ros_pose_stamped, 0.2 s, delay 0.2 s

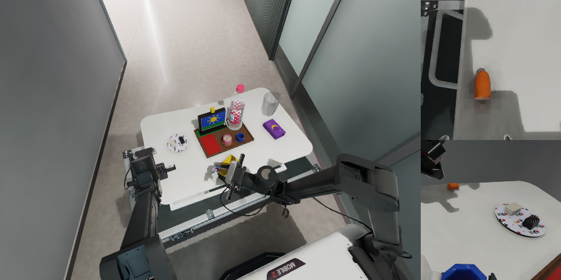R 408 80 77, 70 71 -11, 70 -65 29, 22. L 513 306 42, 69 1 -73, 1 -100 -1, 31. Camera 142 209 709, 52 -20 -83, -37 -93 0
right_pose: {position: {x: 0.4079, y: 0.0804, z: 0.0768}, orientation: {x: -0.637, y: -0.386, z: -0.647, w: 0.162}}
right_gripper: {position: 0.0218}
left_pose: {position: {x: 0.5127, y: 0.3062, z: 0.0418}, orientation: {x: -0.930, y: -0.003, z: -0.369, w: 0.005}}
left_gripper: {position: 0.0312}

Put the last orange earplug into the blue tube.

right_pose: {position: {x: 0.4079, y: 0.0804, z: 0.0767}, orientation: {x: -0.637, y: -0.386, z: -0.648, w: 0.161}}
right_gripper: {position: 0.0000}
left_pose: {position: {x: 0.5183, y: 0.3045, z: 0.0470}, orientation: {x: -0.924, y: 0.000, z: -0.382, w: -0.001}}
left_gripper: {position: 0.0320}
